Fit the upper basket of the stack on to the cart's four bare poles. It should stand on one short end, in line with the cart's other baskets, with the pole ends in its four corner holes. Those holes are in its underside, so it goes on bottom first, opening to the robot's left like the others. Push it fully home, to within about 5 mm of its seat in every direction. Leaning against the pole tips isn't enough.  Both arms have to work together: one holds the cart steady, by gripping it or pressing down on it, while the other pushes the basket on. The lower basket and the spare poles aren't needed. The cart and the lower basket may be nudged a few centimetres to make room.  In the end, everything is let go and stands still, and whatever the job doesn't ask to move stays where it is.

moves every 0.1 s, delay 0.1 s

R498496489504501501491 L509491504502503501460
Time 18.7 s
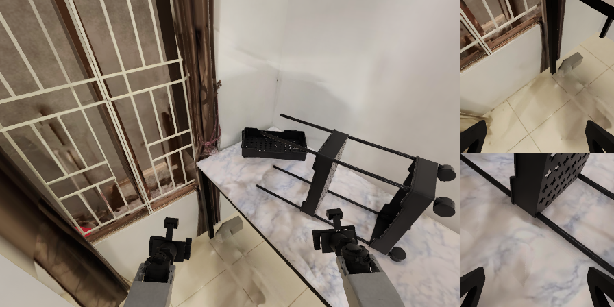C540 R585683364506560580599487502089e579653212 L448688359495564577599512496089e453653209 E500540

R494493478508501502491 L521483507505506501460
R492495467510502502494 L527476510507508503467
R491502461509502503500 L528472512507509503488
R491500464509501503500 L525474511507509502500
R492496466509502503500 L524474511507509503500
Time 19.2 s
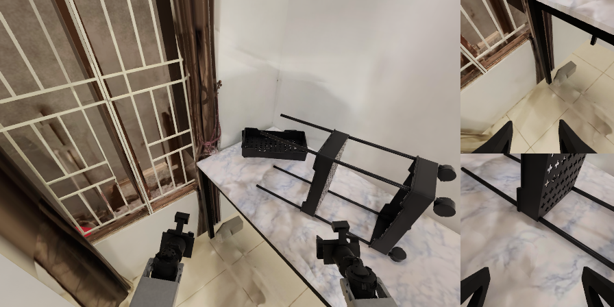C540 R582678353506547588599490499080e575652197 L457680363501558582598517487042e450653210 E500540

R494495466510503503500 L525474511507509503500
R493495468510502503500 L526475511507509502500
R492498467508502503500 L525474511507508502500
R494498469508502503500 L522477509506507503500
R494497474507502503500e502490471 L521480508505506502500
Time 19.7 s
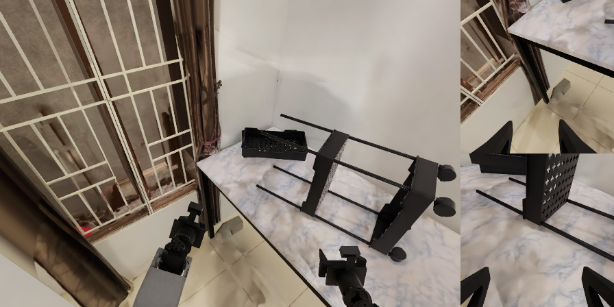C540 R579674339506530595600495495080e571649180 L468669368510548587594525475042e445652213 E500540

R495499479505501502500e506492477 L517484507504505501500
R497500486503500500500 L512489504503504500500
R500499488503501500500 L510491503502504500500
R499499489503501501500 L510492502502503501500
R498499489503501501500 L511491503502503500500
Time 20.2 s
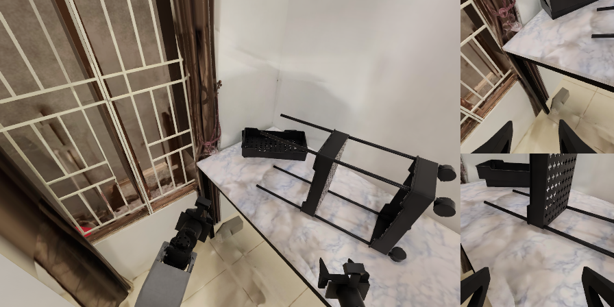C540 R577672332507522597600498494080e572646171 L474664370514544589591530470042e443652216 E500540

R498501490e505496490 L510492502502503500500
R499500491502501501500e506496491 L509492502
R498499492 L509493502501502500500
R499500491502501501500 L510492502502503500500
R499500493 L508494501
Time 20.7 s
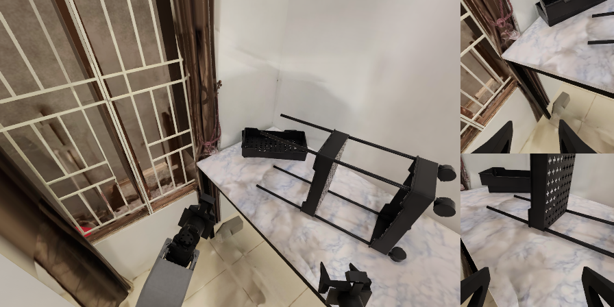C540 R576671328507518598600499493080e573644167 L477660372516542589589532469042e443652218 E500540

R500502495 L505497500
R500502498 L503498500
L504498500
L503498500
L502499500
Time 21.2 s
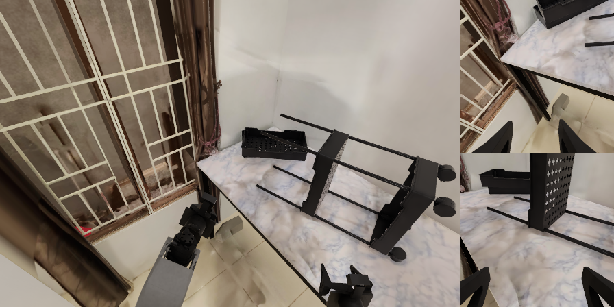C540 R577671327507517598600499493080e573644166 L478660372518541589589533468042e442651219 E500540

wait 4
B504503497
B507507493
B511510491
B513513490
B514514489
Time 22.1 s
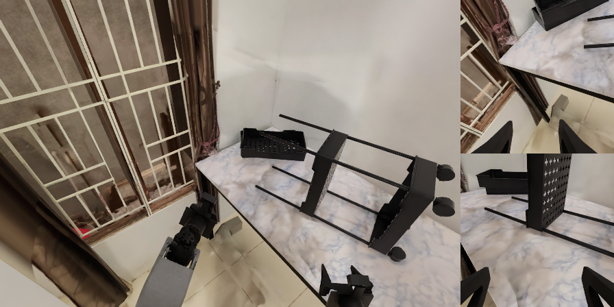C540 R577671327508517598600500492080e572644166 L478659372518541589589533467042e442651219 E500540

B514514489
B514514489
B514514490
B515514490
B515514489
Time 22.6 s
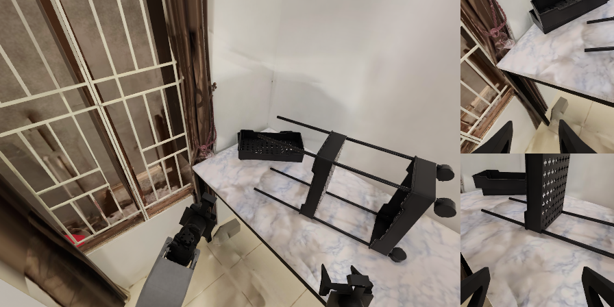C540 R577671327508517598600500492080e572644166 L478659372518541589589533467042e442651219 E500540

B515514489
B514515489
B514515489
B514515490
B514514490
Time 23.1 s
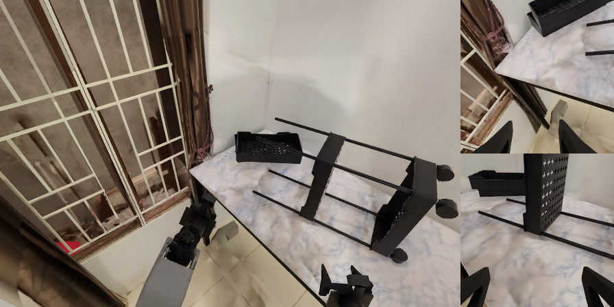C540 R577671327508517598600500492080e573644166 L478659372518541589589533467042e442651219 E500540

B514514490
B514514489
B514514489
B514514489
B514514489
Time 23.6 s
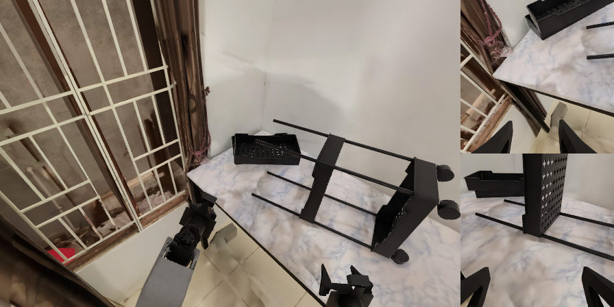C540 R577671327508517598600500492080e572644166 L478659372518541589589533467042e442651219 E500540

B514514489
B515514489
B515515489
B515515490
B514515490
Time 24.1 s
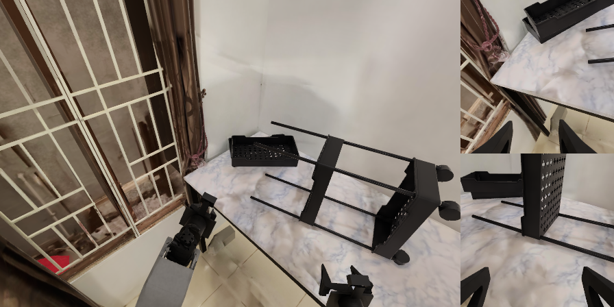C540 R577671327508517598600500492080e573644166 L478659372518541589589533467042e442651218 E500540

B514514490
B514514489
B514514489
B514514489
B514514489
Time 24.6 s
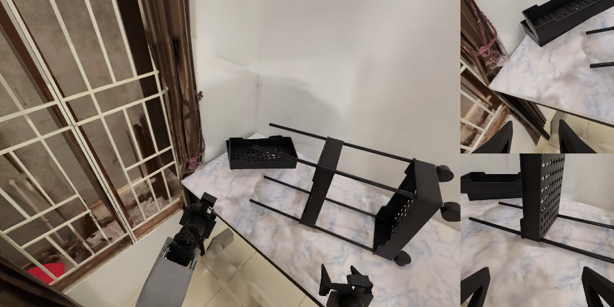C540 R577671327508517598600500492080e572644166 L478659372518541589589533467042e442651219 E500540

B514514489
B514515489
B514515489
B514515490
B514515490
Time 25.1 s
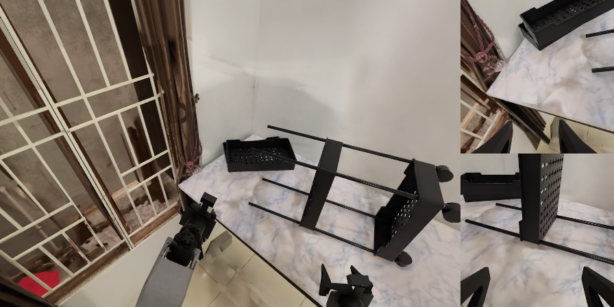C540 R577671327508517598600500492080e573644166 L478659372518541589589533467042e442651219 E500540

B514514489
B514514489
B514514489
B514514490
B514514490
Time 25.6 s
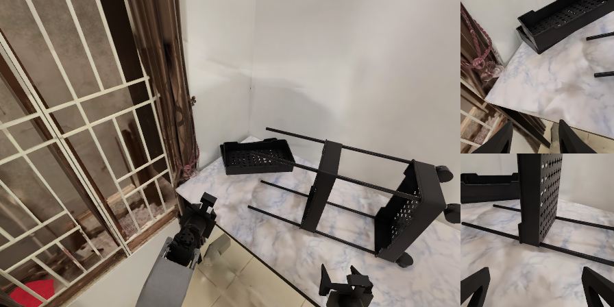C540 R577671327508517598600500492080e572644166 L478659372518541589589533467042e442651219 E500540

B514514489
B514514489
B514515489
B514515489
B514515490
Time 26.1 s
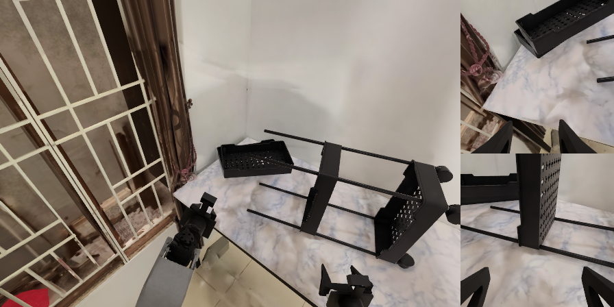C540 R577671327508517598600500492080e572644166 L478659372518541589589533467042e442651219 E500540

B514515490
B514514489
B514514489
B514514489
B514514489
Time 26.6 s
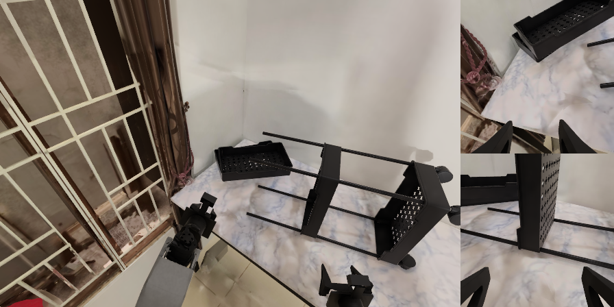C540 R577671327508517598600500492080e572644166 L478659372518541589589533467042e442651219 E500540

B514515490
B514515490
B514515489
B514514489
B514514489
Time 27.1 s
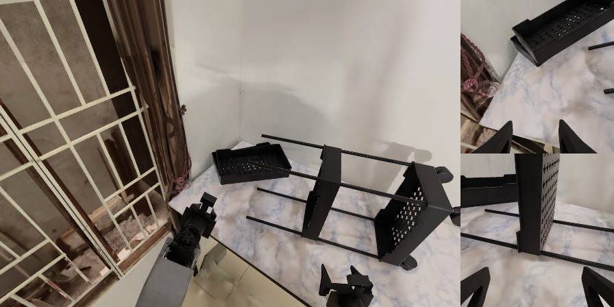C540 R577671327508517598600500492080e573644166 L478659372518541589589533467042e442651219 E500540

B514514490
B514514489
B514515489
B514515489
B514515489
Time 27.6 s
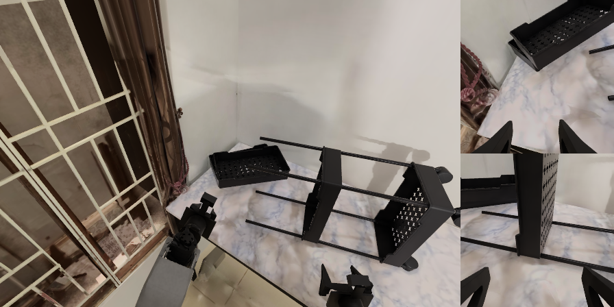C540 R577671327508517598600500492080e572644166 L478659372518541589589533467042e442651219 E500540

B514515489
B514514490
B514514490
B514514489
B514514489
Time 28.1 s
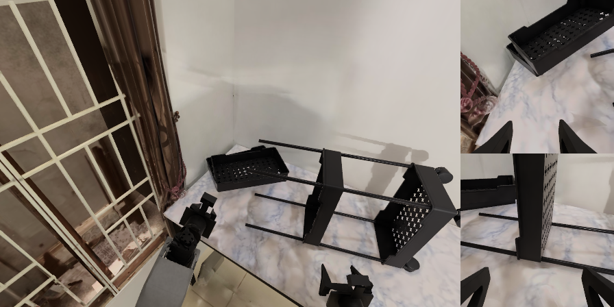C540 R577671327508517598600500492080e572644166 L478659372518541589589533467042e442651219 E500540

B514515489
B514515489
B514515490
B514515490
B514514489
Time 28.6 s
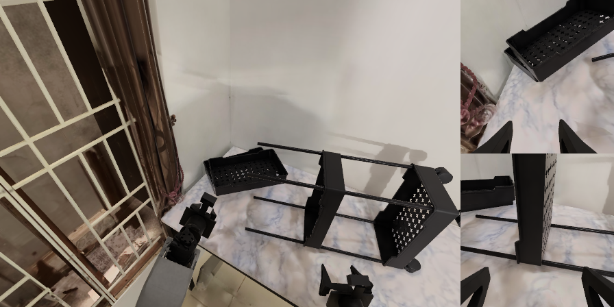C540 R577671327508517598600500492080e572644166 L478659372518541589589533467042e442651219 E500540

B514514489
B514514489
B514514489
B514515490
B513515490
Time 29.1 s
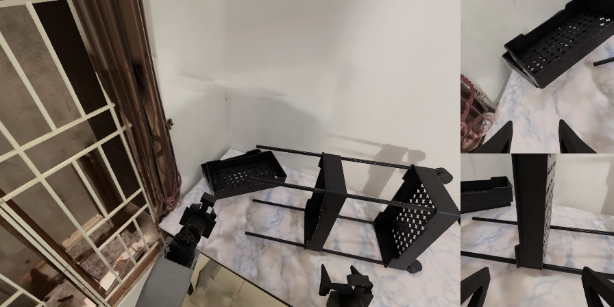C540 R577671327508517598600500492080e572644166 L478659372518541589589533467042e442651218 E500540

B513515489
B513515489
B514514489
B514514490
B514514490
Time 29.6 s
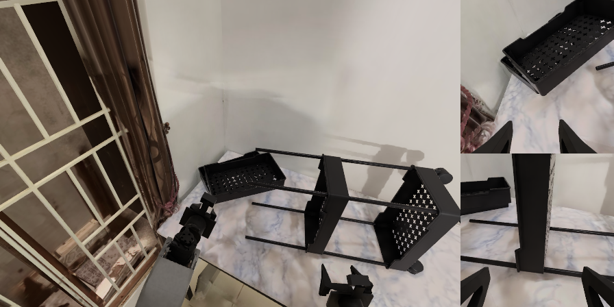C540 R577671327508517598600500492080e572644166 L478659372518541589589533467042e442651219 E500540

B514514489
B514515489
B514515489
B514515489
B514515489
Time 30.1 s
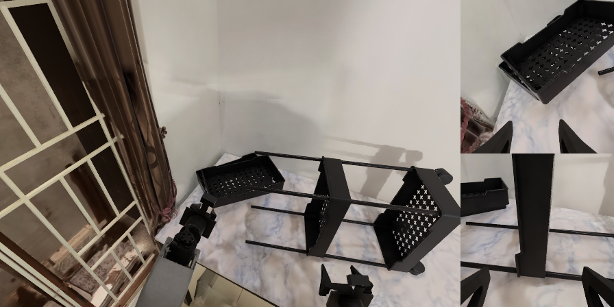C540 R577671327508517598600500492080e573644166 L478659372518541589589533467042e442651219 E500540

B513514490
B513514489
B513514489
B514514490
B514515489
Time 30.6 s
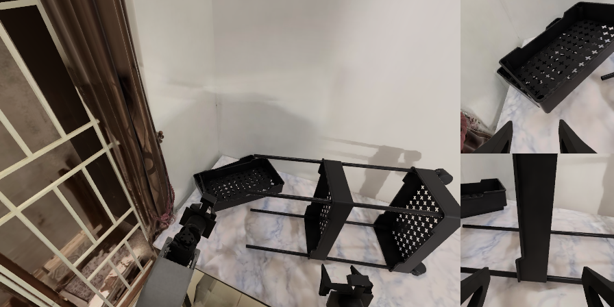C540 R577671327508517598600500492080e572644166 L478659372518541589589533467042e442651219 E500540

B514515489
B514515489
B514515489
B513514490
B513514490
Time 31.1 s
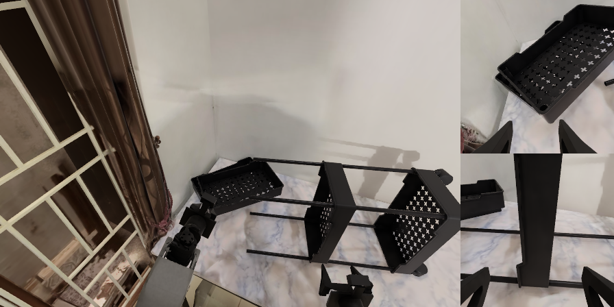C540 R577671327508517598600500492080e572644166 L478659372518541589589533467042e442651219 E500540

B513514489
B514515489
B514515489
B514515490
B514515490
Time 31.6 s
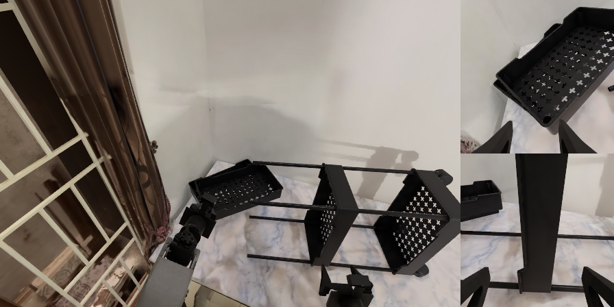C540 R577671327508517598600500492080e573644166 L478659372518541589589533467042e442651218 E500540

B513514489
B510511493
B506508496
B503504498
hold
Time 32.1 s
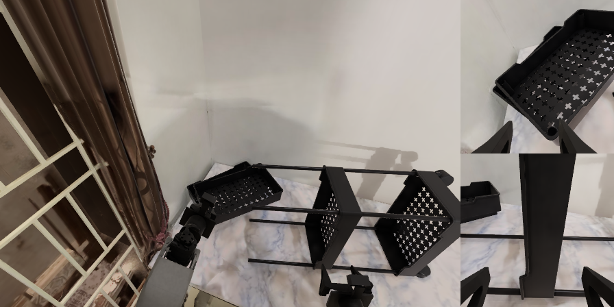C540 R577671327508517598600500492080e573644166 L478659372518541589589533467042e442651218 E500541

hold
hold
E500561
E500561
E500522
hold
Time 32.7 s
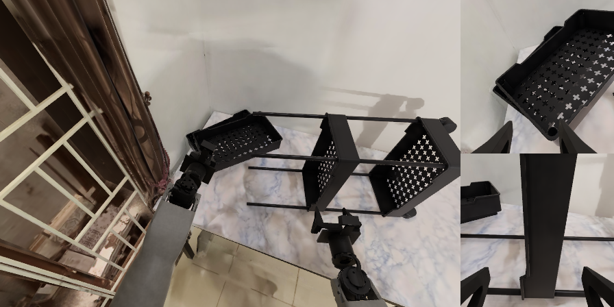C552 R576668326507517598600500493080e573640166 L477656371518541589589533468042e442648218 E500552

hold
R501499501 L506503507497502502500
R501499502 L511506513495505505500
R502500504 L518507522492508508500
R503500506500501500500 L517507527491509509500
R503499507 L515507528490509509500
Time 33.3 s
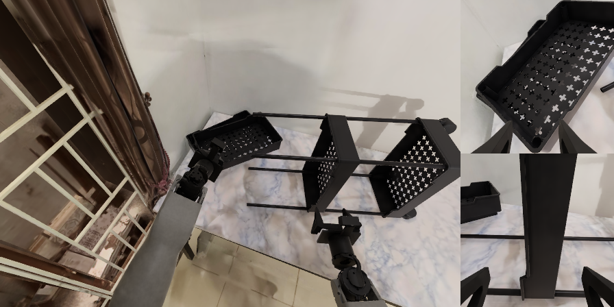C552 R576668327507517598600500493080e573641166 L485660376523551583583534456042e441646227 E500552

R503499507e506503507 L515506526490510508500
R504499506e507502506 L516507522489510507500
R504500507500501499500 L514508520489510507500
R503499507 L513506518489509506500
R503499507 L513505516488509506500
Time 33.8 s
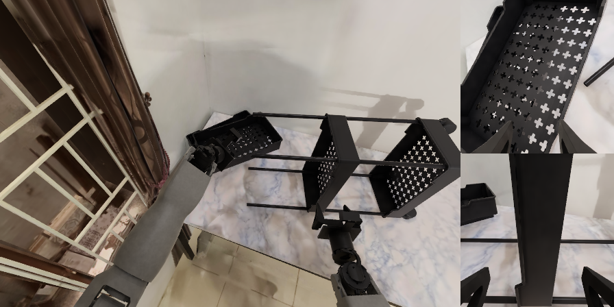C552 R578667330509516598600500491080e574642169 L496667384531570565568532434042e437639250 E500552

R503500506 L513504513488510505500
R502500505 L512502512488510504500e505480537
R502500503 L504498510494504503500e506488522
L505499508494503502500
L512503501490507501500
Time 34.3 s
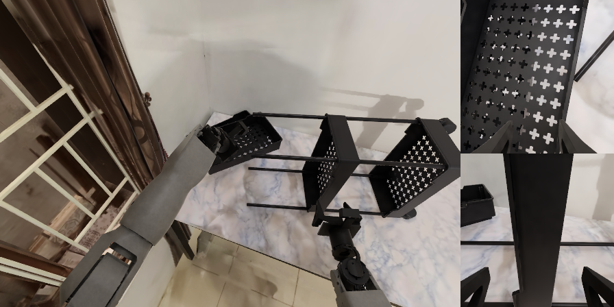C552 R579667332509516598600500490080e574643171 L500669389533582546556522420042e437630266 E500552

L511506499490506502500
L505496506494504502500
L506494504493505501500
L507497502493505501500
L505498503495503501500e510492512
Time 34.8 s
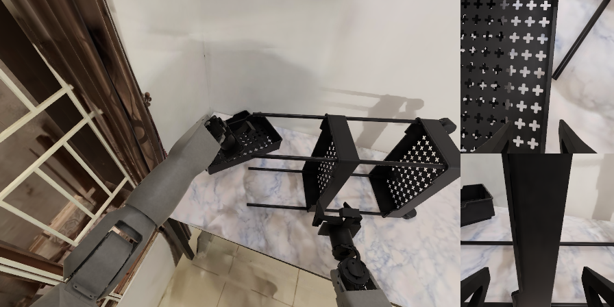C552 R579667332510516598600500490080e574643171 L505672388535589528546509412042e438624275 E500552

L507498501494504500500e511492512
L510499499492505500500
L507499500495503500500
L503494504
L501496502
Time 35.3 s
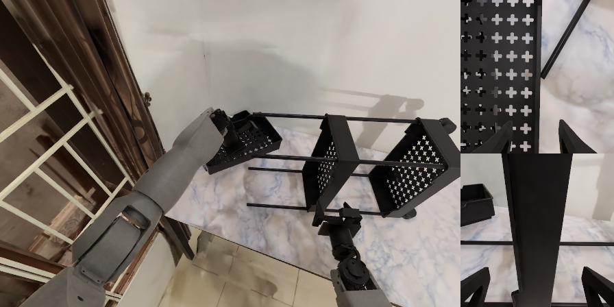C552 R579667332509516598600500490080e574643171 L507673387535592515540500409042e442620281 E500552

hold
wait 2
R501502510 L507504503
R503504519 L513507505
R504504529 L522511507
R505502533 L527511508
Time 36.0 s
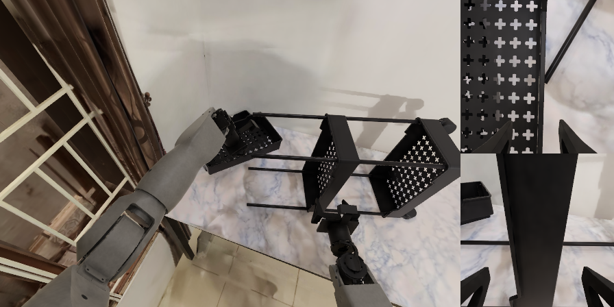C552 R579669336509517598600500491080e574644175 L510674389536592516541500409042e445620282 E500552

R503501526 L526514508
R502500518 L522518506500502500500
R501500508501500500460 L513522503
R500501502500500500460 L506521501
R500501499500500500460 L502517500
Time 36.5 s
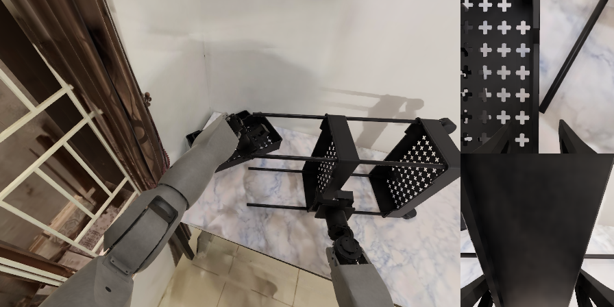C552 R580669346510516598600500490056e574647185 L519683392537592516539500408042e456619285 E500552

R500500499500500500460 L501510500
R500500499500500500460 L501507500
R500500499500500500460 L501507500
R502500498 L502505499500500500460
R504500496500499500490 L502502500500500500460
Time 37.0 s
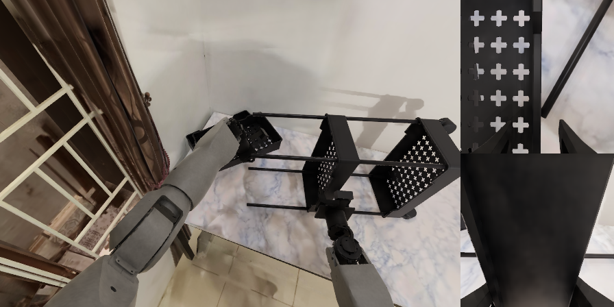C552 R580670346510516598600500490047e574647185 L519688392536592516539500408042e458619285 E500552

R506501495 L501500500500500500473
R507501494500498500490 L500500500500500500494
R506501495
R506501496 Le505502498
R506500496500499500490 Le505502498
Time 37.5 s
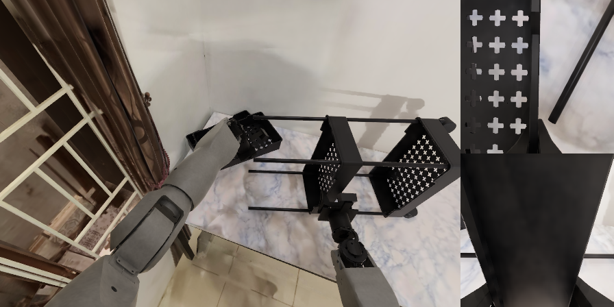C552 R582670344506516599600500493047e577647183 L519688392536592516539500408005e459619285 E500552

R505500497 L502500500
R505501498 L503500499
R503501499 L501499500
R503500499
R503500499
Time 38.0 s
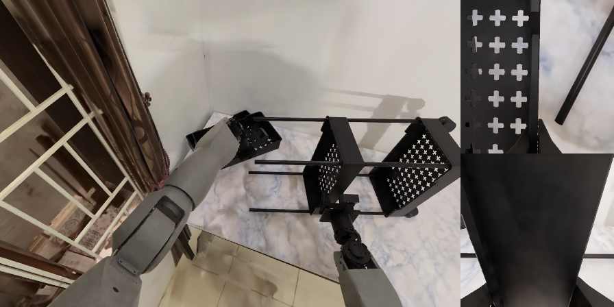C552 R582670344505516599600500495047e578646182 L519688393536592516540500408005e460619285 E500552

R503500499
R502501499
R502500499
R502500499
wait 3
L500487496
L500473493501501499496
L495466478505505494496
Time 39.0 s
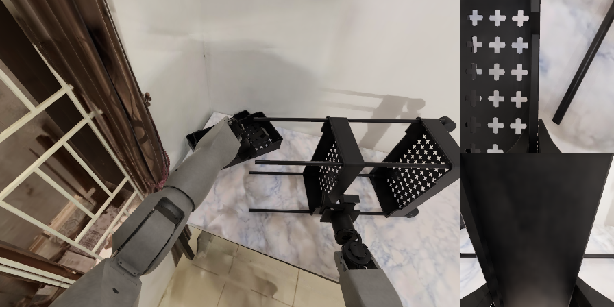C552 R583670343505516599600500495047e578646182 L520686391537592515539499408005e458620283 E500552

L483468466509507491496
L476480460508506491496e448528456
L477498455506506493496e457526453
L486505455505506493496
L494503471504504495496
